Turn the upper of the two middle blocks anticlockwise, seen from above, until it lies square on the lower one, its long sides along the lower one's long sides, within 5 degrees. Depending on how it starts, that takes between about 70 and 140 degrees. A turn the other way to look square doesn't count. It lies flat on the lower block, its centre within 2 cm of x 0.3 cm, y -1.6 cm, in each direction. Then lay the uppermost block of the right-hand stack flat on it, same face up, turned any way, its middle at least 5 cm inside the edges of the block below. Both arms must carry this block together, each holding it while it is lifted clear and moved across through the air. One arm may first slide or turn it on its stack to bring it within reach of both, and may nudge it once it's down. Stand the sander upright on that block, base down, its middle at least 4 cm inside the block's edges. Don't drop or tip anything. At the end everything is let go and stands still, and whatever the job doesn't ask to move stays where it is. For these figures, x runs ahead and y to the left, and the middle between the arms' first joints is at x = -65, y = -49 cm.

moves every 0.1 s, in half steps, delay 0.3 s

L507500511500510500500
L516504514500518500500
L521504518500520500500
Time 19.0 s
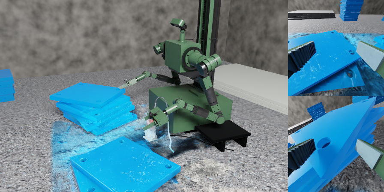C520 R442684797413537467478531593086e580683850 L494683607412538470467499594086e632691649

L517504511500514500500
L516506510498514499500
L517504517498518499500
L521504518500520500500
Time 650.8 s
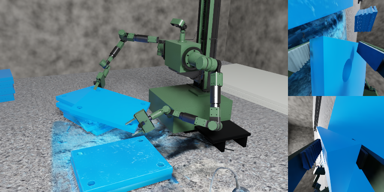C520 R394679759471550418496585553057e450580863 L473710645413549494450413506088e608683608

R499506504 L494502500498498499500
R499508504
R501508504
R501508504
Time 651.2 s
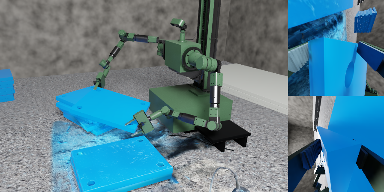C520 R394679759471550418496584553057e450580863 L472711645413549492450413505088e608684610

R500508506
R500508506
R501506504
R501508504
R499508504
R499508504
R500506506
R501508504
R501508504
R500506506
R498508506 Le488488474
R499508504 Le476474451
R501508504 L499500496e472472449
R501508504
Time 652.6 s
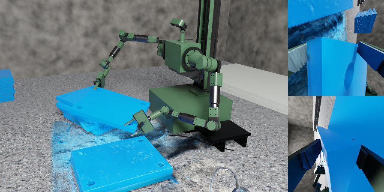C520 R394679759471550418496584553057e450580863 L471711645413549492450413504088e606684609

R501508504
R501506504
R501506504
R498508506
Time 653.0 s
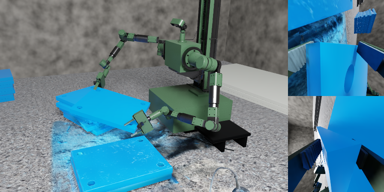C520 R394679759471550418496585553057e450580863 L471711644413549491450413506088e603681604

R498508506
R501508504
R501508504
R501508504
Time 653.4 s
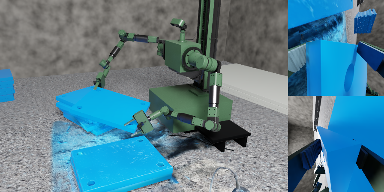C520 R394679759471550418496584553057e450580863 L471711644413549491451413505088e603681603

R501506504
R501506504
R498508506
R498508506
R501506504
R501508504 L497496501
R501508504 L497494501
R501508504 L497496501e510510519
R501508504 Le512510519
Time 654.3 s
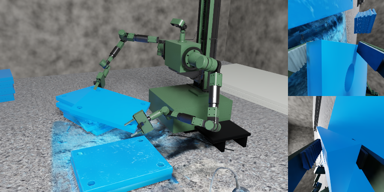C520 R394679759471550418496584553057e450580863 L471711644413549491451413505088e603680603

R500508506 L501502503
R500508506
R499506504
R499506504
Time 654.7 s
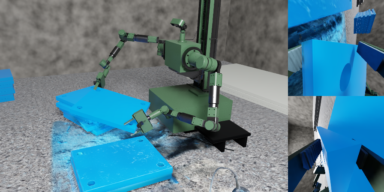C520 R394679759471550418496585553057e450580863 L470710644413549491451413505088e603682605

R500508506
R501508504
R501508504
R500508506
R498508506
R499508504
R501506504
R501506504 L500500500500500500490
R501508504
R501508504 L500500500500500500460
R500508506 L500500500500500500460
R500508506 L500500500500500500460
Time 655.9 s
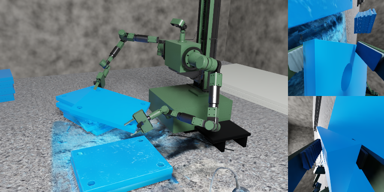C520 R394679759471550418496584553057e450580863 L471710644413549491450414505081e603682605

R499508504 L500500500500500500460
R499508504
R501506504
R501508504
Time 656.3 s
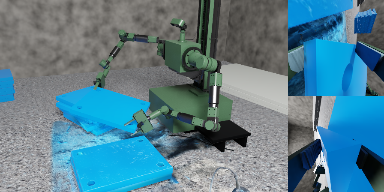C520 R394679759471550418496584553057e450580863 L471710644413549491450413505080e603682605

R501508504
R500508506
R498508506
R499506504
R501506504
R501508504
R501508504
R500508506
R498506506
R501508504
R501508504
R498506506
R499506504 Le512510519
R499506504 L500498500e514514524
R501506504
R501504503
R499504504 L498498499
R499504504
R497502501 L500498500e510510519
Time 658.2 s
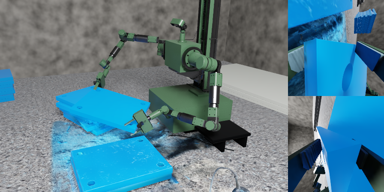C520 R394679759471550419496584554057e450580863 L471710644413549491450413505080e605683607

L499498502e511510521
R499500502 L499496502
R498500499 L498496499
R498500499 L497496501
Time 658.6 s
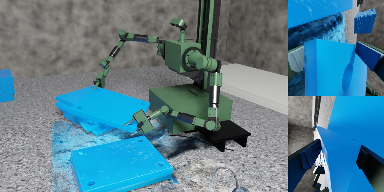C520 R394679759471551419496584554057e450579862 L471710644413549491450413506080e605684609

R498498499 L497494501
R498496499 L497494501
R499496497 L498494499
R497496497 L498494499
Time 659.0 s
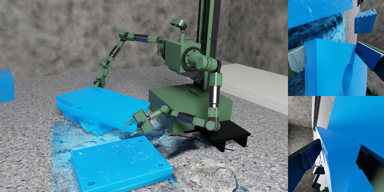C520 R394679759472552419497584555058e450579862 L471710644414550490450414506080e605684609

R499496497 L496492501
R499496497 L496492501
R499496497 L497494501
R499496497 L497492501
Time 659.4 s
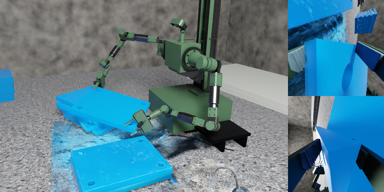C520 R394679759472552420497583555058e450578861 L471710644414550490449414506081e605684609

R499496497 L496492501
R499494496 L496492501
R499494496 L496490501
R497494497 L495490502
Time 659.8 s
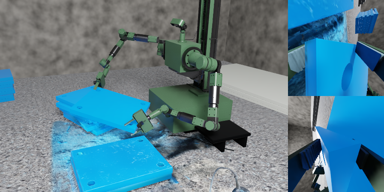C520 R394679759472553420497583556058e450577861 L471710644415551490448415506081e605684609

R497494497 L495490502
R497494497 L495488502
R498494495 L495488502
R498496499 L495490502
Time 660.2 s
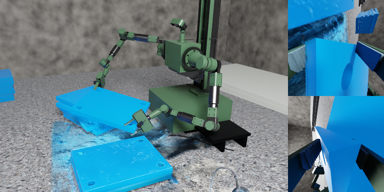C520 R394679759472553420497583556058e450577861 L471710644415552490448415506081e604684609

R499498502 L495490502
R499498502 L494490504
R499498502 L496492505
R501498503 L494490504501502503490
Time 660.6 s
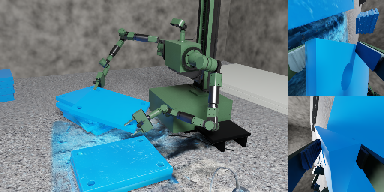C520 R394679759472554421497582557058e450576860 L471710644415552490447415506081e604684609

R500500500500500500490 L500500500500500500490
R500500500 L500500500500500500490
L503486503
L506492500
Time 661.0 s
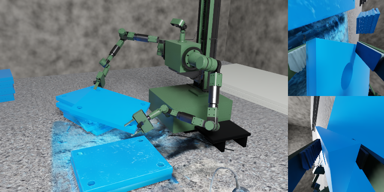C520 R395678759472553420497583556058e450576860 L471711644415552490447415506082e604683608

L513494500
R493496491 L509494499
R487496484 L511494498
R491496488e496498488 L507492498
